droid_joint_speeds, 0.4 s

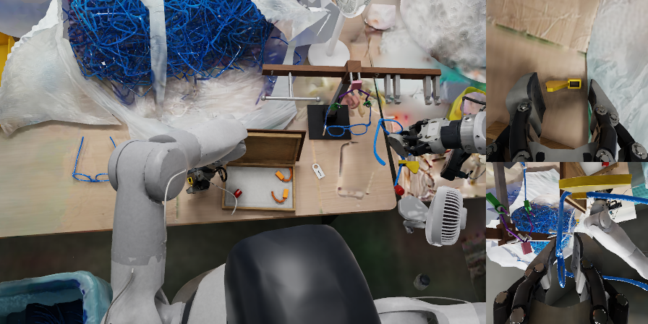R joints -103 27 115 -94 -133 41 -69, 402 -277 323, 21 66 -72, -86 48 19, 17. L joints -24 -91 63 -83 146 19 65, 381 210 22, -21 46 -86, 92 39 -2, 55. Camera 45 54 1144, 34 0 -94, 2 -100 0

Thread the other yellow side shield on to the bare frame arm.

[0.00, 0.00, 0.00, 0.00, 0.00, 0.00, 0.00, 1.00, 0.01, -0.01, 0.00, 0.00, 0.00, -0.01, 0.01, 0.60]
